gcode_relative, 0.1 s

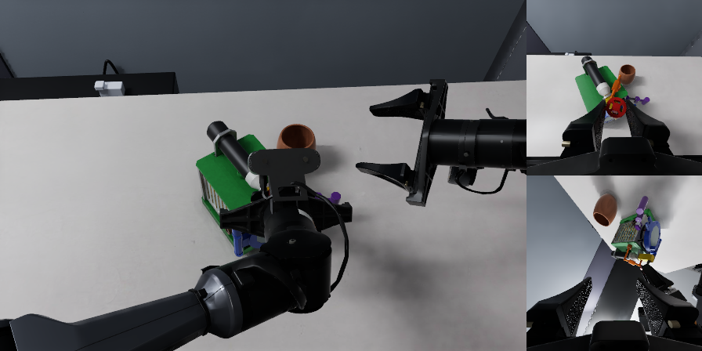R 382 -161 248, 47 78 -41, -87 32 -38, 76. L 341 -30 186, 80 2 -60, 1 -100 -3, 32. Camera -8 16 719, 59 -4 -81, -6 -100 0

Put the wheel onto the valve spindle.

T2 G91 G1 X0.0 Y0.0 Z0.0 A0.0 B0.0 C0.0 S0.0
